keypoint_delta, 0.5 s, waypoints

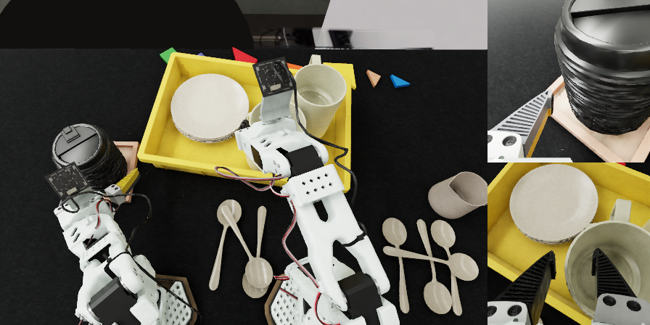R 36 395 248, -27 67 69, 93 1 36, 23. L -253 501 180, -59 46 66, 78 15 60, 97. Camera 559, 3 91 42, 100 -3 0

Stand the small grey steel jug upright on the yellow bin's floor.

R573487482561512519576512486 L500500500500500500500500500
